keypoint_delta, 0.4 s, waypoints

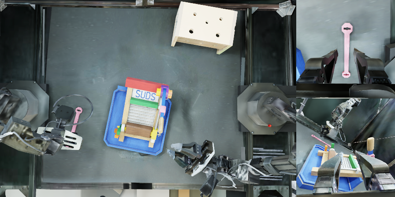R 92 680 -130, -95 -12 30, 30 -66 69, 27. L -284 808 -104, 0 100 -1, -97 0 24, 32. Camera 859, 2 100 5, 100 -2 0

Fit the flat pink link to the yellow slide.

R500500500501497503499503497 L498537502504500501495500502
